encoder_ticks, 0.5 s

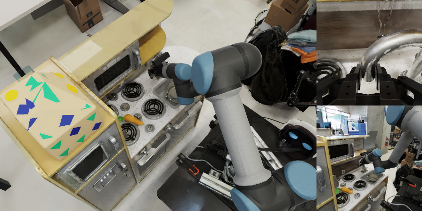R joints -203 -30 95 -203 -74 -14, 792 -121 197, 77 -3 -64, -3 -100 1, 19. Camera 181 439 1226, 36 -36 -86, -71 -71 0
-265,1712,3129,-267,1206,1885,19

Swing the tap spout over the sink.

-369,1675,3151,-76,1472,1552,8
